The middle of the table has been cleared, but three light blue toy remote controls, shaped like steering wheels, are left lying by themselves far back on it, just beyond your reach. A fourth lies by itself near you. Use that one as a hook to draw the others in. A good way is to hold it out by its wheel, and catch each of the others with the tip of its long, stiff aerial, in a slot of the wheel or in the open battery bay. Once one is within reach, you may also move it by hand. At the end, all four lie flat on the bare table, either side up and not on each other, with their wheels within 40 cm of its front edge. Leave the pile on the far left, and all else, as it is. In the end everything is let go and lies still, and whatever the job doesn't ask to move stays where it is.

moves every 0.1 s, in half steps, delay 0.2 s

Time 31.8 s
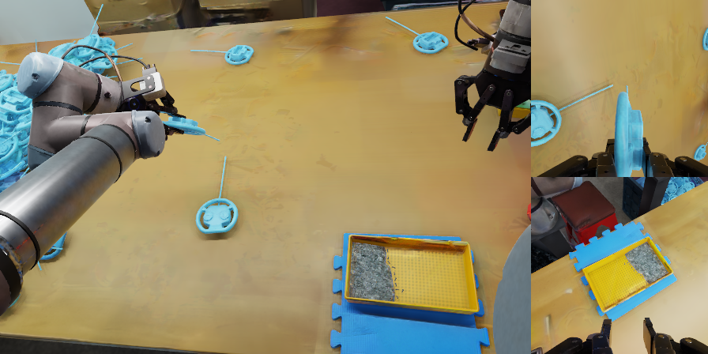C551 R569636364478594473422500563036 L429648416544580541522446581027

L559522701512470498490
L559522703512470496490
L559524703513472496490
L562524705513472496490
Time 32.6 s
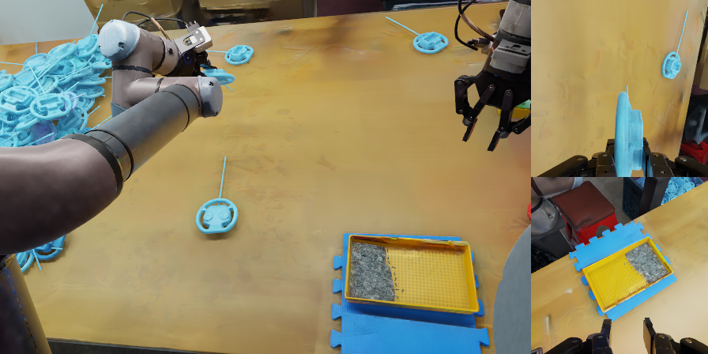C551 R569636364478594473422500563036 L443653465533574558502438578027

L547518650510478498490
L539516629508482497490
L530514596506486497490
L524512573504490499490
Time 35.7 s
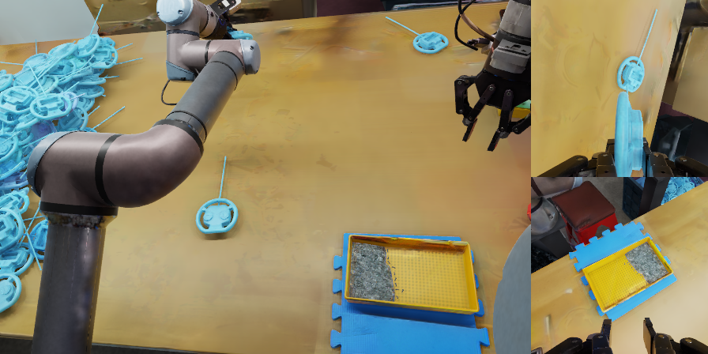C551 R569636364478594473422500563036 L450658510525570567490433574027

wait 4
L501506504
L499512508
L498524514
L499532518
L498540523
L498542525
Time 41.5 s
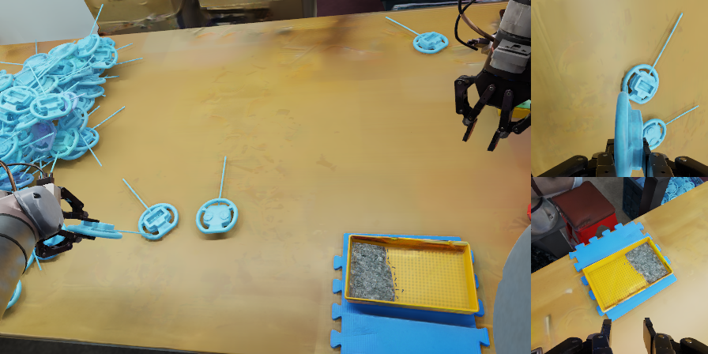C551 R569636364478594473422500563036 L385660353543586529526458587027

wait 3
L500488498
L499476494
L496448487
L493422483
L501412480502502498490
L509406480504502497490
L537426492509506494490
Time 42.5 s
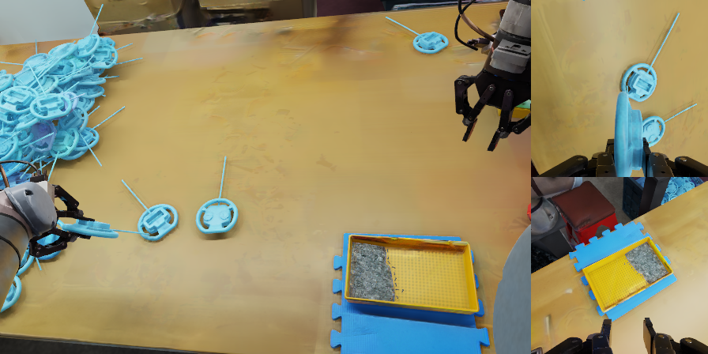C551 R569636364478594473422500563036 L384654352543586528526458587027

L561446502515508492490
L596468517522512488490
L622486527528514485490
L639496534532516485490
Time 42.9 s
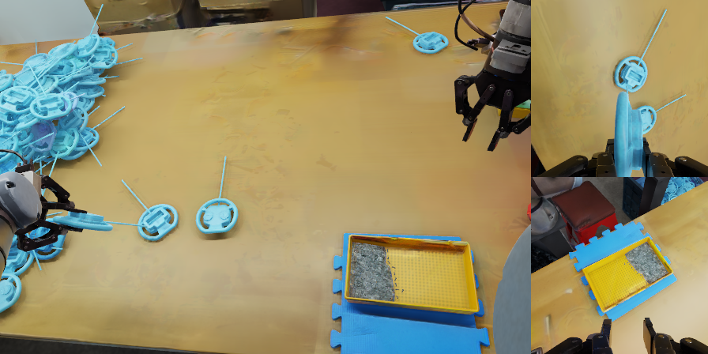C551 R569636364478594473422500563036 L389645351546583531527454585027

L650502538536518482490
R489500506 L657506543536518482490
R478502512 L661508545536520482490
R444506527 L664512548536520482490
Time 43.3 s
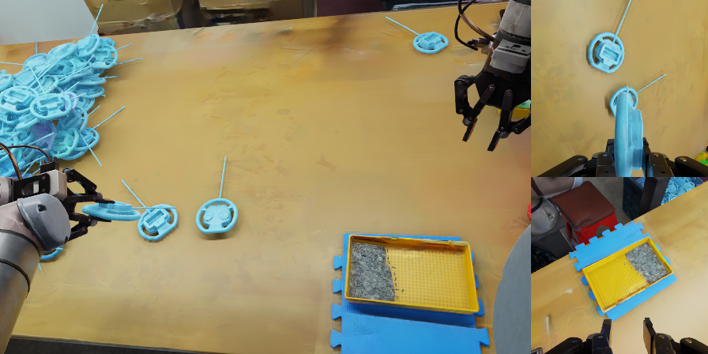C551 R569636364478594473422500563036 L405645355553575538529441575027

R416510542 L664514550536520482490
R374514563502500500500 L665518554535520480490
R344518578 L665518556537520480490
R318520588504500497500 L665520558537518480490
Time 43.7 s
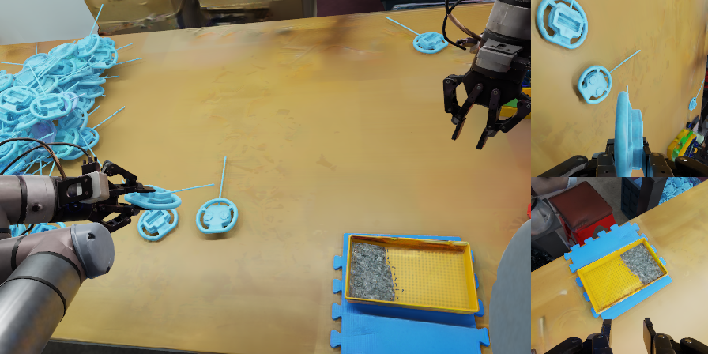C551 R562637368478594473422500563036 L425647362562565544530429563027

R303522595 L666522560537518480490
R295524598 L666524564535518480490
R289524601504500499500 L667526566536518482490
R288526601 L656526564534518482490
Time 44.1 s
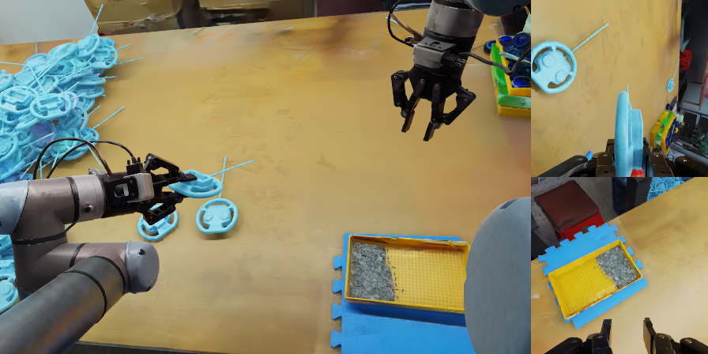C551 R540639379479594474422500563036 L445649370570552548528417549027

R288526601504498499500 L648526563530518485490
R293526598 L627522556526514486490
R299524596504498499500 L609518549522512488490
R320536578 L583514539517510491490
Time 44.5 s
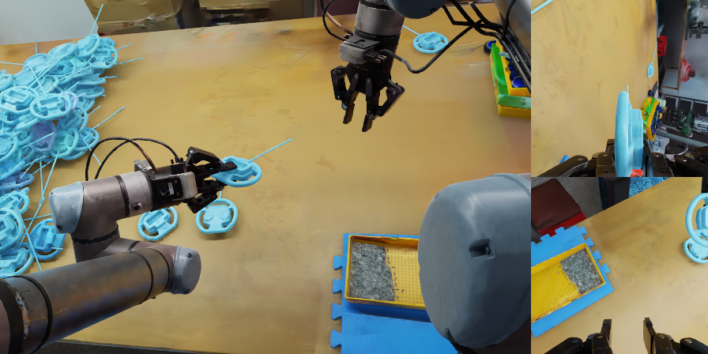C551 R515642391480595476422499562036 L463652377577541549525410535027

R342548562 L561512529513508492490
R378568536 L540508520509504494490
R408584517 L524504512506502497490
R435594500 L513502506
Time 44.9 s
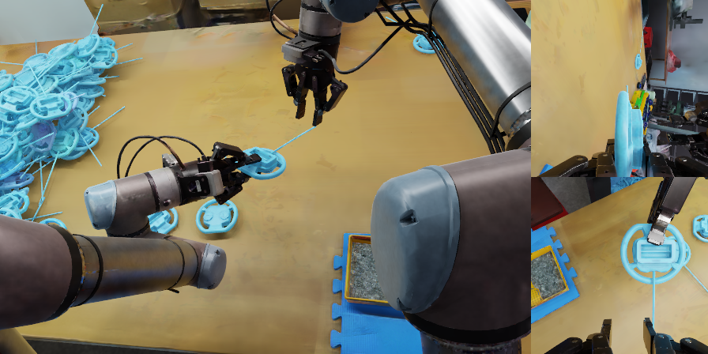C551 R494647400480595477422499562036 L472654382580534549523407528027

R454598489 L507500503
R469588485 L504500501
R479574485
R486548488500500500464
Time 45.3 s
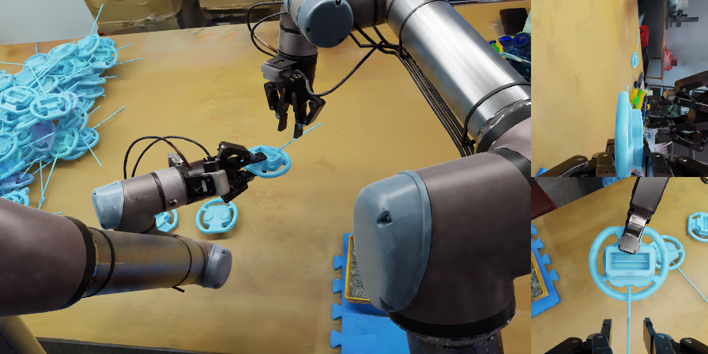C551 R487657400480595477422499562036 L474654382580533549523406527027

R493526493502500500464
R495512497502500500464
R498502498
R498500498500500500480
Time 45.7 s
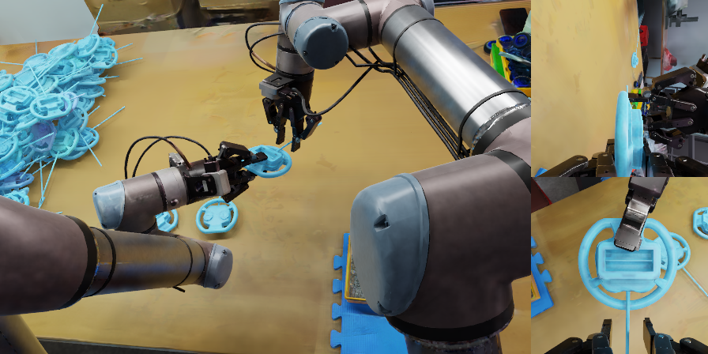C551 R485663399480595477422499562020 L474654383581533549523406526027

hold
hold
L498500500500500500533
L498500500500500500533
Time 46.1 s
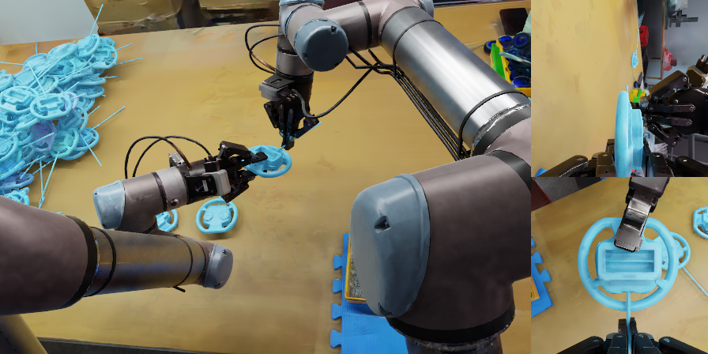C551 R485664399480595477422499562004 L474654383580533549523406526028

L498500500500500500533
L498500500500500500533
L487496494500500500531
L478492487500500500514
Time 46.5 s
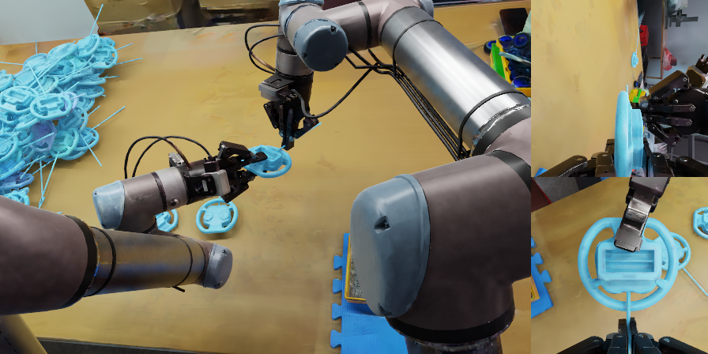C551 R485663399480595477421499562004 L474654383581533549522406526045

L453480471
L428470457
R503512506504498497496 L414468457492492499470
R504522510506494497496 L406470460486484500470
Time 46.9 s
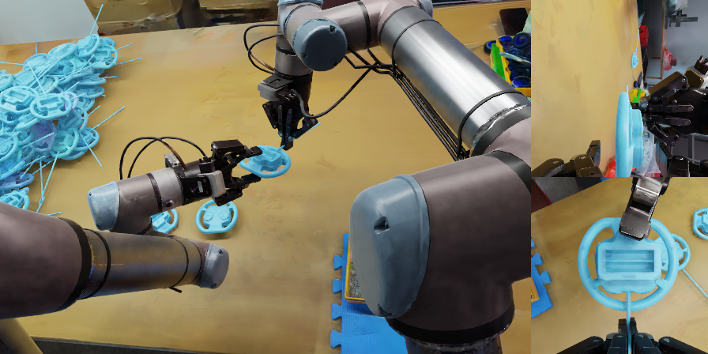C551 R485663399480595477421499562004 L470653381581533549522406526060

R504556524515486492496 L416482483473468498470
R503586532520476487496 L426492504463454498490
R501628546531464479496 L433504527449438498479
R503660558538456474496 L436512543441426497494
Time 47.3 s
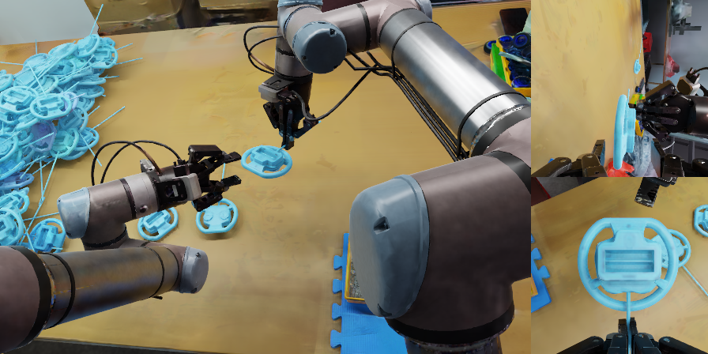C551 R485666401483596480419498559004 L460649377576537553520408535036

R503674556536456474496 L440518552435418498500
R502680552533460476496 L438522557431414499500
R502666534523472482496 L439520561429412499500
R501652520515482490496 L439520561429410497500
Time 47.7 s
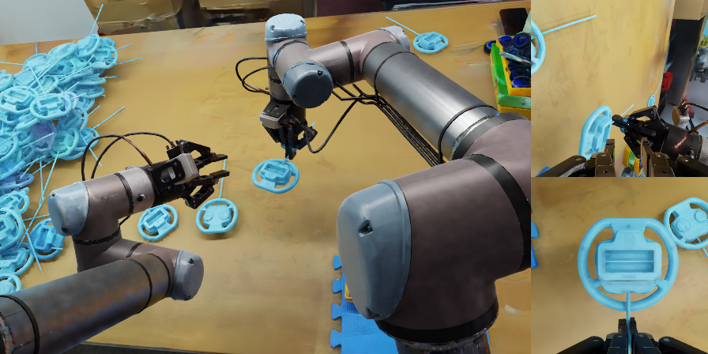C551 R486685408495600493410498544004 L452651383559551563504421561030

R500624510507490493496 L439518559429410497500
R500600502504494497496 L439518559429408499500
R500576500 L440518556429408499500
R500558498 L440518556429408499500
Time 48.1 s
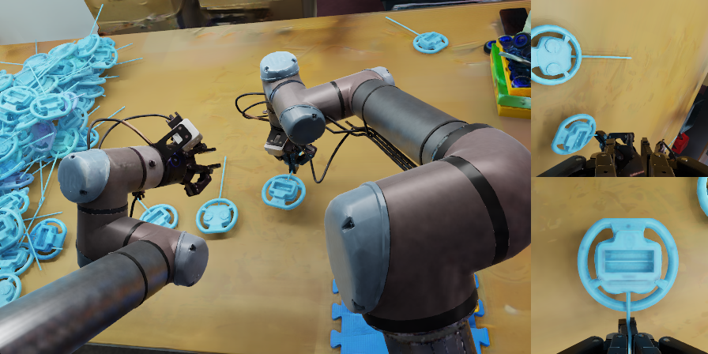C551 R486701411499600499407500537004 L445654390535571561477443579030

R499540496 L440518556429410499500
R499528496 L440520556429410499500
R499518496 L440518556429410499500
R499512496 L442518556429410499500
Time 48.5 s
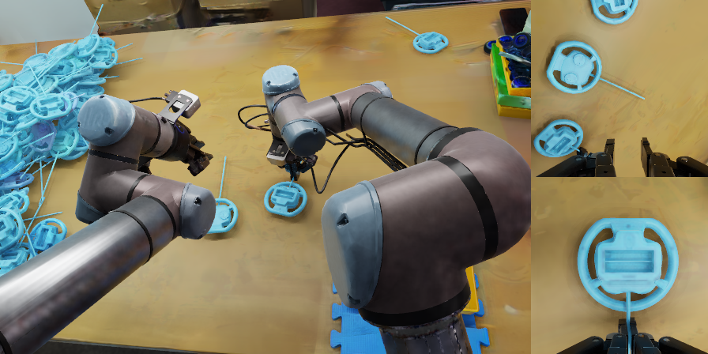C551 R486707411499600500407499537004 L438657398515587547446468578030

R499510496 L446518551433414499500
R499508496 L449516549437420498500
R500506498 L456514542445432499500
R502502498 L463512534453442499500
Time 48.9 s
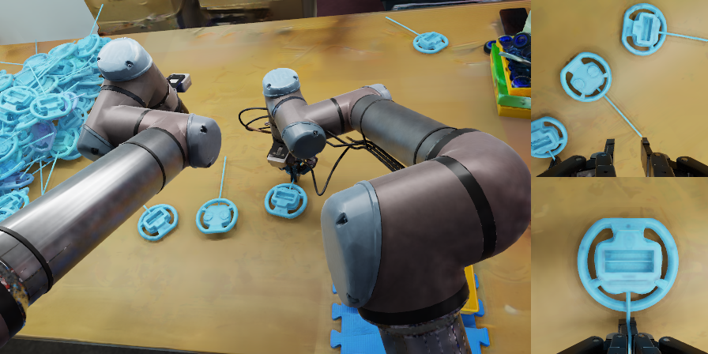C551 R486708411499600500407500536004 L431659404503597522420489559030

L472510527464456500500
L479508520474468500500
L488504512484480501500
L493504507490488500500
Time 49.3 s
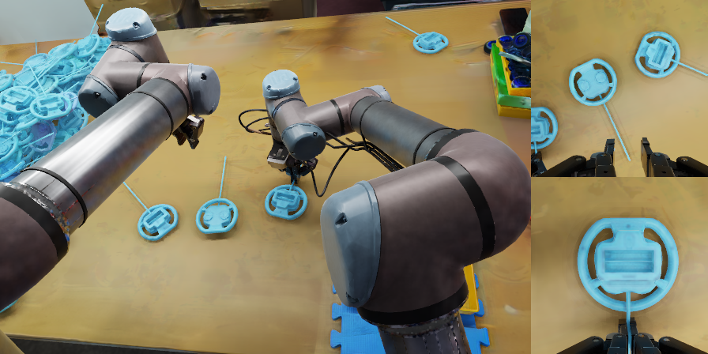C551 R486709410500600499407500536004 L427660408500600504409498541030

L496502503494494501500
hold
hold
hold
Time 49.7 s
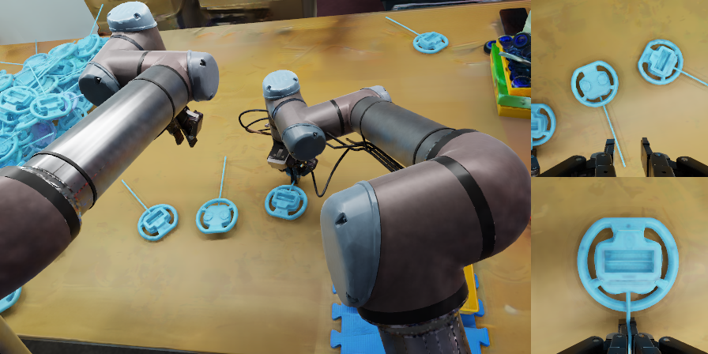C551 R486709410500600499407500536004 L426661409500600500407500536030

R500496502500500500532
R500498502500500500532
R500498502500500500532
R498496502500500500532
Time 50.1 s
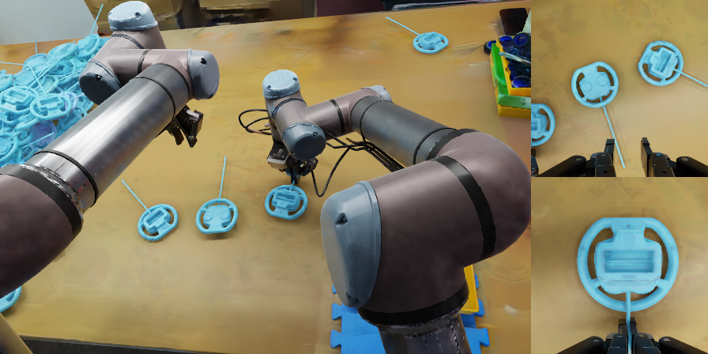C551 R486709410500600499407500536004 L426661409500600499407500536030

R498486502500500500517
R498474502
R500442500502502500500
R502412498
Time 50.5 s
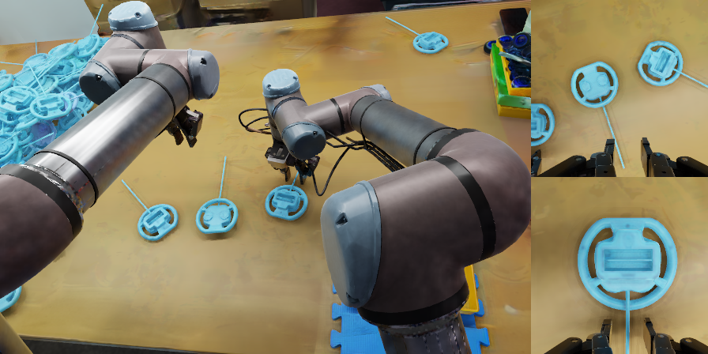C551 R486708410500600499407500536036 L426661409499600499407500536030

R518382487513512506516 L510506500
R534360474524520512517 L520510501
R561366454540532520517 L549528502
R581378438553544528516 L573544502
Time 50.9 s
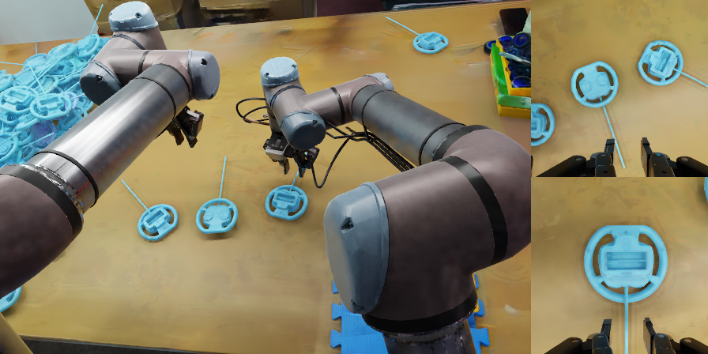C551 R487696410499600502408498539036 L427661409499600500407500536030

R599392425564552532500 L610570502
R612400415571558537500 L640588502
R619404408575562538500 L662602502
R624404403577564540500 L679610501
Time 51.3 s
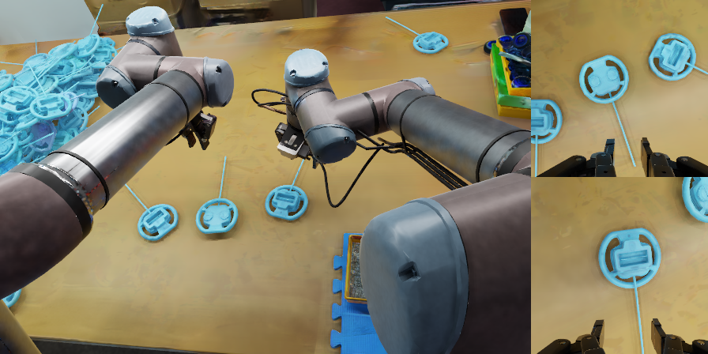C551 R497681403490596526418477552052 L437667410499600500407500536030

R626402401579564540500 L685614502
R627402398580566542500 L687616502
R629400398582566541500 L677610502
R631400398582566541500 L664602502
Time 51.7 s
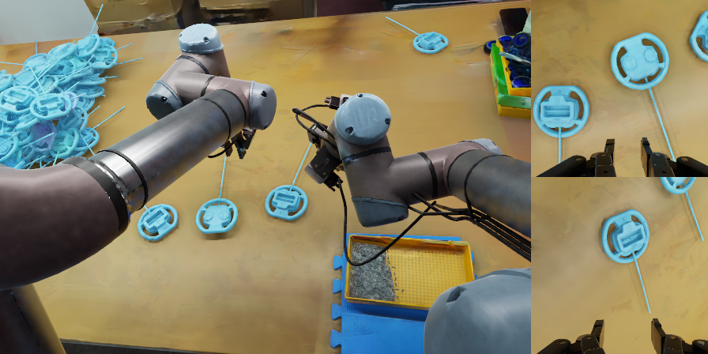C551 R512669393487580559439447559052 L458680410499600500407500536030

R631400398582566541500 L642588501
R631400398582566541500 L622574502
R624404403575562538500 L591556501
R616410406571556537500 L567542501
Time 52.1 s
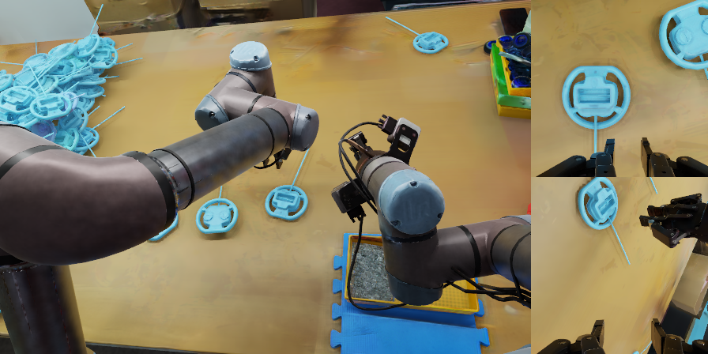C551 R528657382496553585466420549052 L477691410499600500407500536030

R600426419560548531500 L543526501
R586438431551542528500 L527516502
R564456447538532520500 L514508502
R548468460529524516500 L509504503
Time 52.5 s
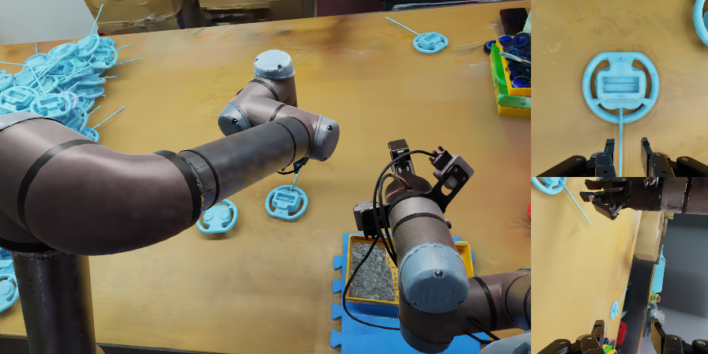C551 R541646371511527596488405529052 L484696410499600500407500536030

R528482473518514509500 L504502501
R516492483511508506500
R507498491505504503500
R501502496
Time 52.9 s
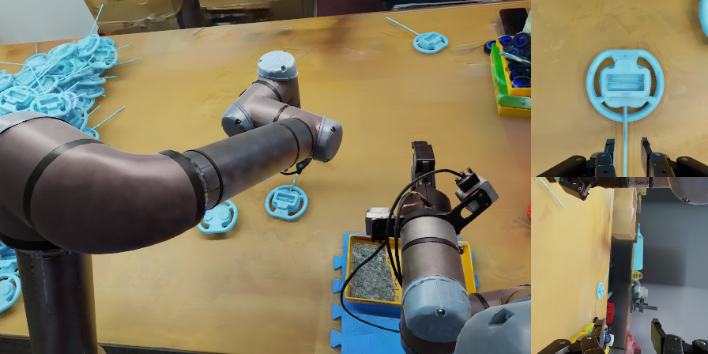C551 R547642367519517597496402518052 L485697410499600500407500536030

R500504498
R500506498
R500504498
R500504498
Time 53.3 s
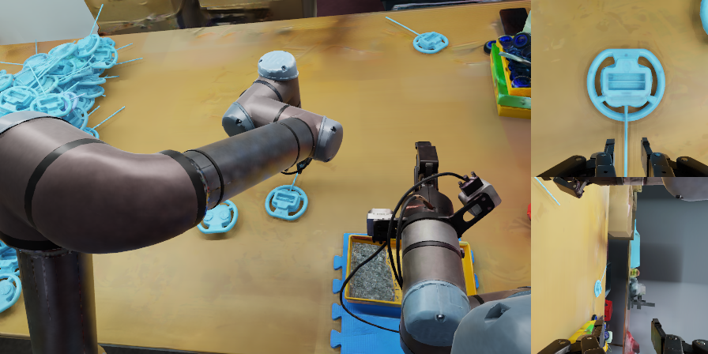C551 R547642367520516597497401517052 L486697411499600500407500536030

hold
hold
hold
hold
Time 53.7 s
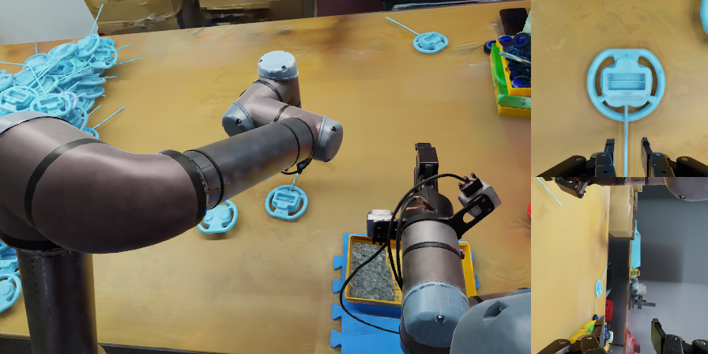C551 R547643366520517597497402517052 L486697410499600500407500536030

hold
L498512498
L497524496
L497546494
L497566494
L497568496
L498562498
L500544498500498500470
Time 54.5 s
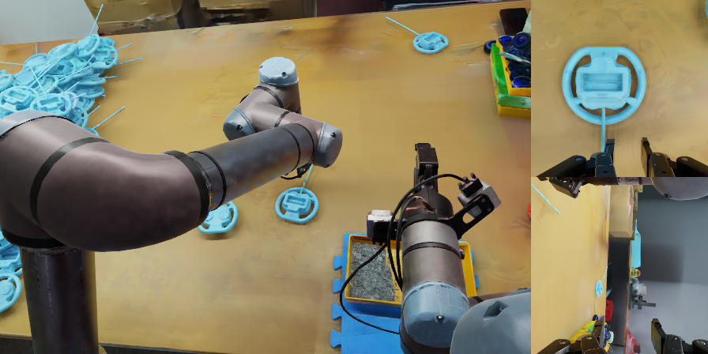C551 R547643366520517597497402518052 L485702410499600500407500536030

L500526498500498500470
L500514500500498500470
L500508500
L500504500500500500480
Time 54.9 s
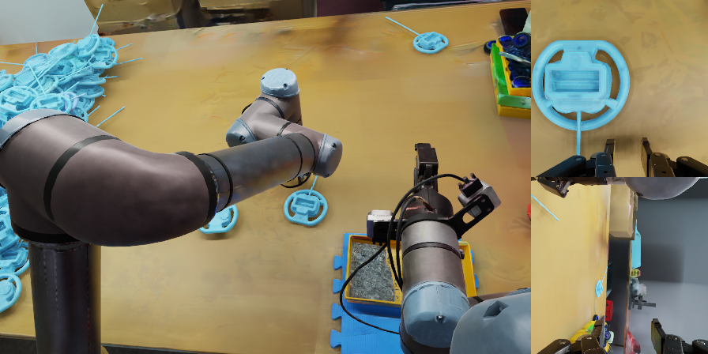C551 R547643366520517597497402518052 L485707410499600500407500536020

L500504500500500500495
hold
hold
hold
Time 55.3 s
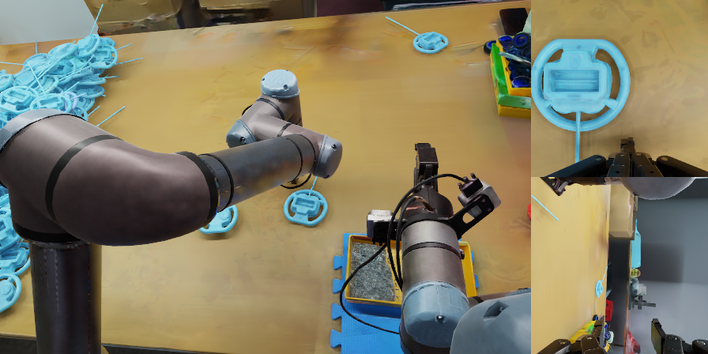C551 R547642366520517597497402517052 L485708410499600500406500535000

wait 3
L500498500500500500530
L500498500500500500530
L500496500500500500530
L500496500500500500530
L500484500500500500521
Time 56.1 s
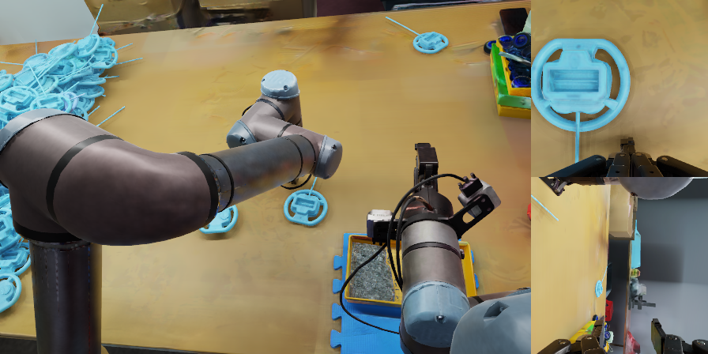C551 R547642366520517597497402517052 L485708410499600500406500535009

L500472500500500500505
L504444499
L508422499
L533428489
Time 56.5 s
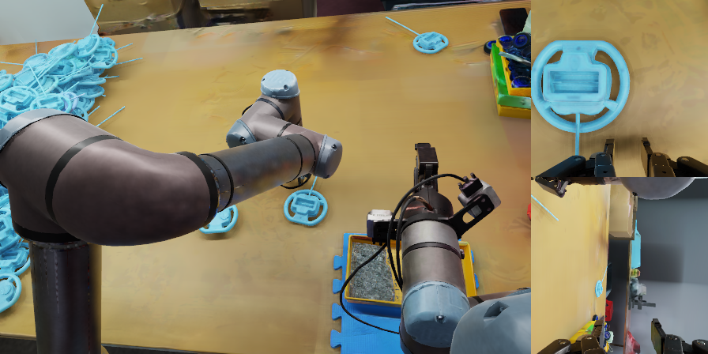C551 R547642366520517597497402517052 L485706409499600499406500535031

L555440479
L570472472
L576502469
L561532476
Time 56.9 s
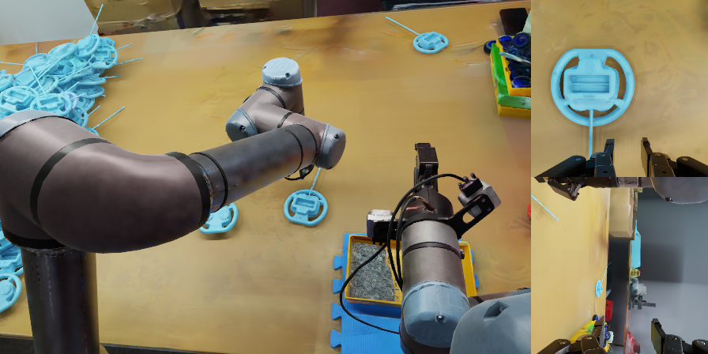C551 R547642366520517597497402517052 L489699408499600499406499535030

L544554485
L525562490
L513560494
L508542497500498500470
